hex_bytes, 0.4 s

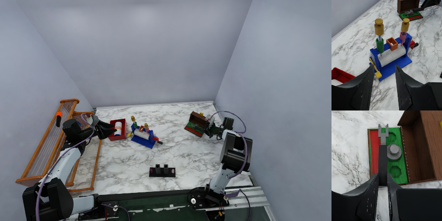R 254 806 543, -67 41 62, 64 -12 76, 15. L -318 628 447, 82 8 56, 56 0 -83, 33. Camera 879, -1 74 68, 100 2 0

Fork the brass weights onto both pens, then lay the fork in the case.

74B80F84284D7ED85EFFF800800800800800800999
